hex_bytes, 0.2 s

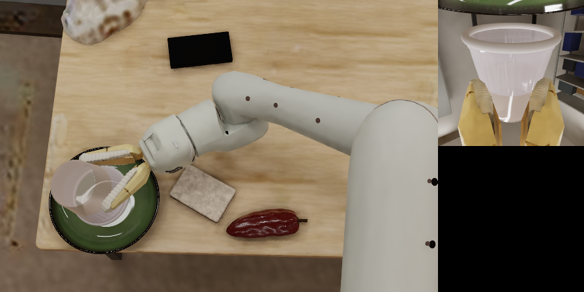R -200 945 267, -89 0 -46, 46 0 -89, 76. Camera 1089, 0 94 33, 100 0 0

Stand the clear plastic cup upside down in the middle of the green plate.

7F67FC8067F68007F4C23
